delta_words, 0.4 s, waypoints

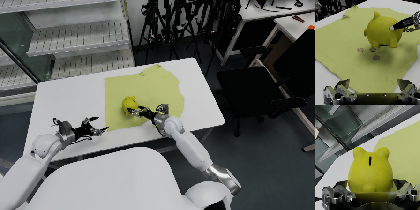R -156 834 481, -80 29 53, 58 63 52, 88. L -315 836 383, 53 58 62, 76 0 -65, 88. Camera 913, 0 86 51, 100 1 0

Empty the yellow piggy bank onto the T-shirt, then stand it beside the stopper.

R left 13 up 11 away 5 tipaway 27 ccw 12 tipright 23 close 40 L right 1 tipaway 0
